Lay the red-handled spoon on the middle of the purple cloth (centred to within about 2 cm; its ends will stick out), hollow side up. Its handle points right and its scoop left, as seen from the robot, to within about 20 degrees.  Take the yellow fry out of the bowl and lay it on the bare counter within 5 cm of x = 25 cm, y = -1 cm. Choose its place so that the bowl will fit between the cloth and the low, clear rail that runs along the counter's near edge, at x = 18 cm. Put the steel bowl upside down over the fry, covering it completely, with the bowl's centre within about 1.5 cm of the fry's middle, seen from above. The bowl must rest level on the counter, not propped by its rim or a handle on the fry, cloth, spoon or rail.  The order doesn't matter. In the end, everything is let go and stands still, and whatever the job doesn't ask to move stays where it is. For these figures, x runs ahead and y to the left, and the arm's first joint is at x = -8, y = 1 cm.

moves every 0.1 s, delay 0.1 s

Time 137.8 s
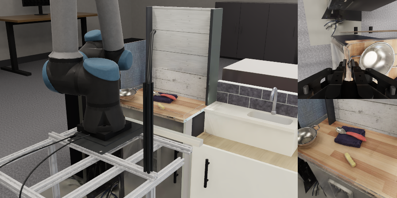C518 R465612595521594527559466573009

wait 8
R500485500
R500470500
R501456500501505507491
R503447500502510514491
R507444499502514520491
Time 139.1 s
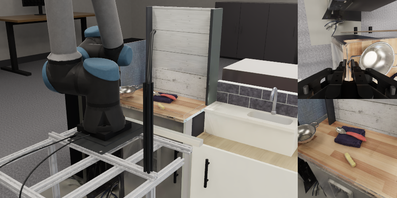C518 R465607595520594526560467573009

R511444497503517525491
R516447495503518527491
R519449494503519528491
R523453493502519529491
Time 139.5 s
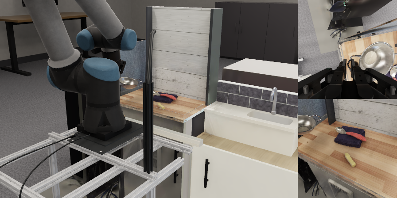C518 R467596594507596526572477565009

R526457493502518529491
R530461492501518530491
R532465491501518530491
R531471492501515527491
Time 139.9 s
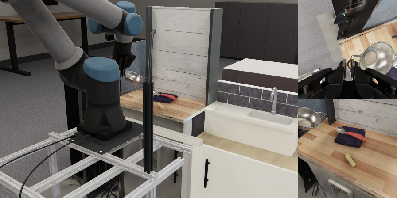C518 R474585592485595527586499551009

R528476493501513524491
R526481494501511521491
R521485495501509518491
R521488495500509517491
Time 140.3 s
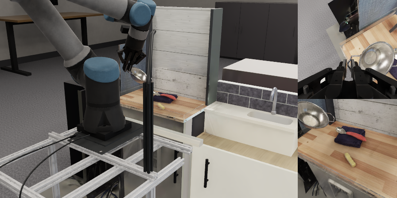C518 R481579591469590529590518541009

R521489495500508517491
R521490494500508518491
R519492495500507515491
R519492495500507516491
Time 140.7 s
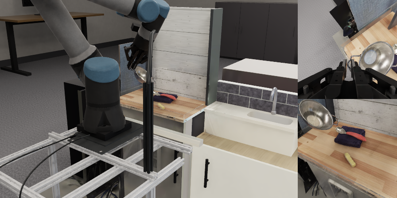C518 R485576589458585532589531534009

R520493495500507517491
R521494495499507518491
R518495496499506515491
R519496495499506517491
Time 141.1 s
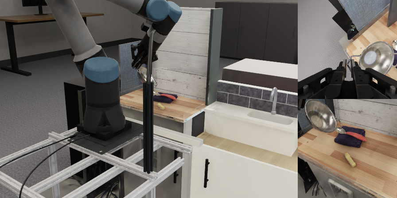C518 R490575588449579534585543529009

R519496495499506518491
R520496494499506519491
R522497494499506521491
R523498494499507523491
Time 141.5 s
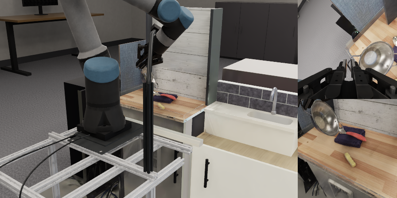C518 R494574587439571536579556524009

R522499494499506522491
R522500494499506523491
R522501494499506524491
R520501495499505522491
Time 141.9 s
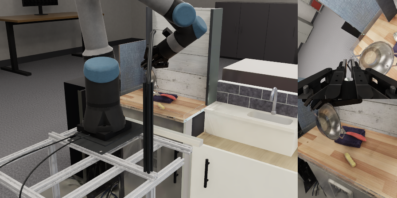C518 R499574585430560538570568520009

R520503495499505524491
R520504495499505525491
R517503496499504522491
R517504496498504522491
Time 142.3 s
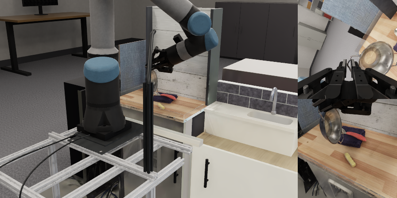C518 R504575584420544541554583516009

R516505496498504522491
R515506496498503521491
R513507497498503522491
R512507497498502521491
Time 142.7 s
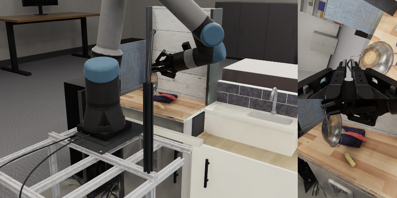C518 R507576583415530543539591513009

R511507497498502520491
R510506498498502518491
R508506498498501516491
R507506498498501515491
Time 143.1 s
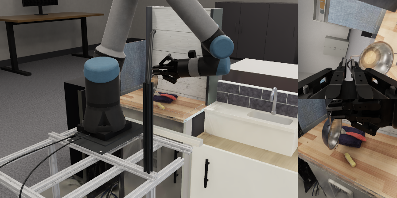C518 R510578582412516544523597511009

R506506498498501514491
R505506498498500513491
R505505499498500512491
R504505499498500510491
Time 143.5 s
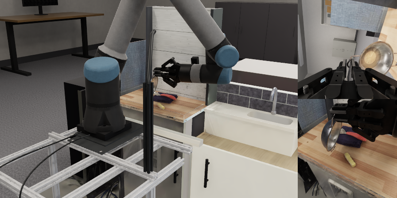C518 R511580582411506544512599510009

R504504499499500508491
R503504499499500507491
R503503499499500507491
R502503499499500506491
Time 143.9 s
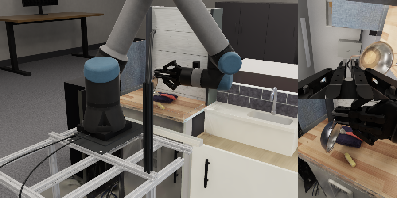C518 R512581582410500544504600508009

R502503499499500506491
R502503500499500506491
R502503500499500506491
R502503500498500506491
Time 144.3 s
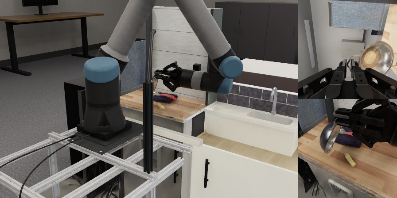C518 R512582582410497544500600508009

R502503500498500506491
R501503499498500506491
R501504499499500506491
R502504499499500506491
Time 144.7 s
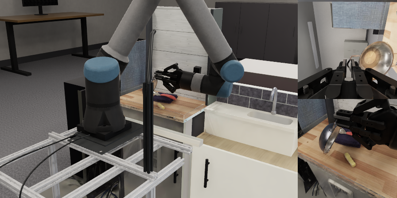C518 R512583582411492545495600506009

R502503500499500506491
R502502500499500505491
R501501500499500503491
hold
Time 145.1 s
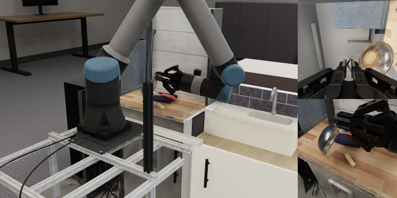C518 R512583582411489545490599506009

hold
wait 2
R504503498496500493491
R507506497493500485491
R510508495489500478491
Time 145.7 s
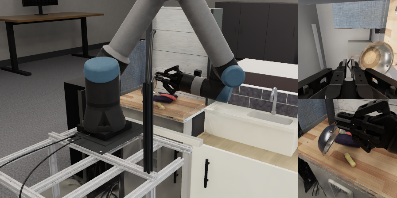C518 R513584582411489545490599504009

R513509494487500473491
R515510492485500470491
R517511491485500469491
R518512491484500468491
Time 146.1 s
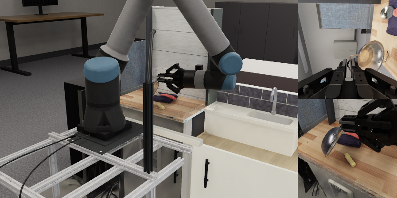C518 R515586580411511545510599494009

R519513490484500468492
R519514490484500468492
R520514490485500469493
R515511492488500475494
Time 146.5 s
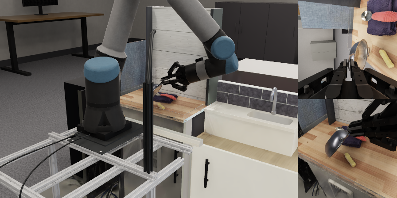C518 R520589578418540541535592481006

R515512492489500476494
R515513493489500476495
R512512494490499480496
R513513494490499479496
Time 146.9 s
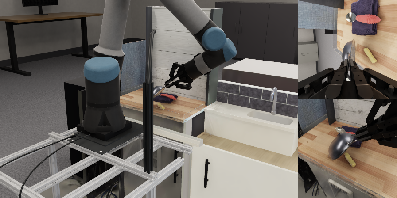C518 R524592576428559536553581473004

R513515493489499478496
R512514494490499480496
R512516494490500479496
R512517494489500478495
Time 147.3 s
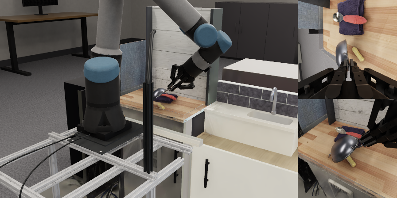C518 R527596575439573530565568467005

R511517494490500479495
R511519494490500479494
R510519495490500479494
R510519495490499480493
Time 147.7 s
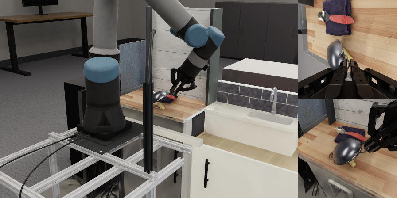C518 R530600573452585524575553461007

R508515496492499483493
R507514497493499485493
R505513497493500486492
R505513497494500487492
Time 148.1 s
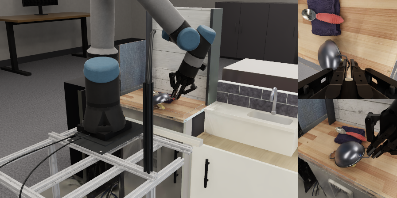C518 R531604572464592518582540459008

R504513498494500487492
R504512498494500488491
R503510498495499490491
R502509499496499491491
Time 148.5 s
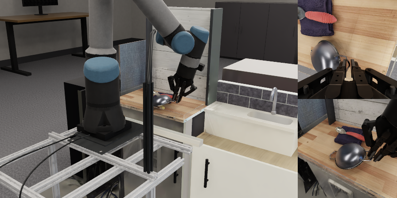C518 R533608572475596512585528456009

R502509499496499492491
R501509499496499492491
R501508499497500493491
R501508499497500493491
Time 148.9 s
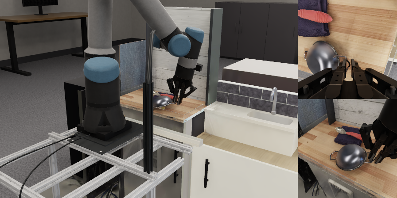C518 R534610571480598509587522456009

R500507499497500494491
R500506499498500495491
R500506499498500496491
R500505500498499496491
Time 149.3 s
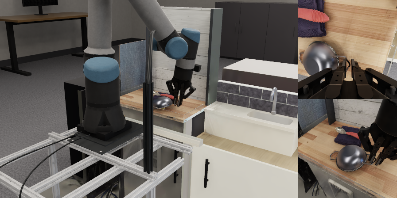C518 R534612571486599507588516455009

R500505500498499496491
R499505500498499496491
R499505500498500496491
R499505500498500496491
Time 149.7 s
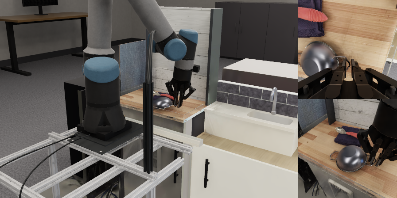C518 R534613571489599506589512455009

R499505499498500497490
R499504499498500497490
R499504499498499497490
R499504500498499497490
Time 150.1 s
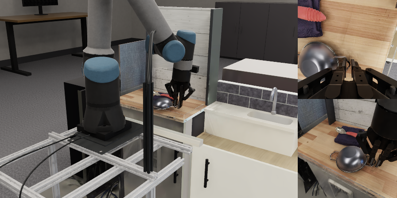C518 R534614571491600504589510455010

R499505500498499497490
R499504500499500497490
R499503500
R499502500
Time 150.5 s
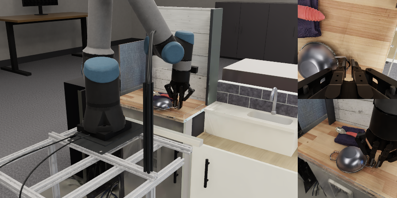C518 R534615571494600503589507455010

hold
hold
hold
hold
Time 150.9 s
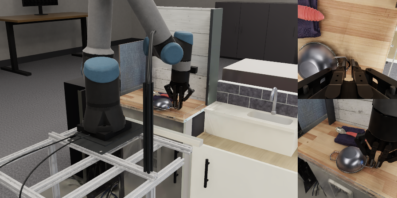C518 R534615571495600503589506455010

hold
hold
hold
hold
R501500500500500500514
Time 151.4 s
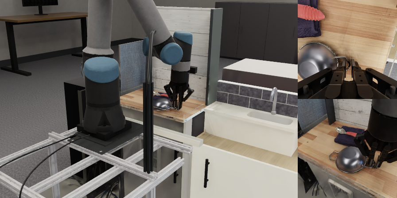C518 R534615571495600503589506455010

R501500500500500500505
R501500500500500500505
R501500500500500500505
hold
